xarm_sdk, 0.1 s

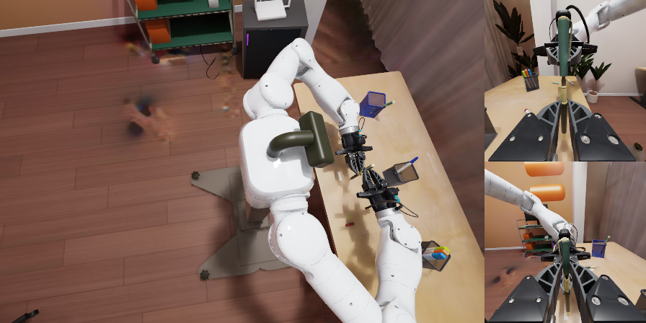R 368 -3 209, -1 98 -18, 100 0 -5, 11. L 368 14 148, 1 -98 -17, -100 -2 1, 11. Camera -130 -199 1060, 4 33 -94, 99 -13 0
right.set_servo_cartesian([368.5, -2.9, 209.4, -165.6, -79.2, 76.1])
right.set_gripper_position(108)
left.set_servo_cartesian([368.0, 14.1, 148.5, 176.9, -79.9, -86.0])
left.set_gripper_position(106)

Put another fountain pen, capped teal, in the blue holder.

right.set_servo_cartesian([368.7, -2.1, 206.2, -165.7, -79.2, 76.2])
right.set_gripper_position(0)
left.set_servo_cartesian([368.3, 14.1, 148.5, 176.8, -80.0, -85.9])
left.set_gripper_position(0)
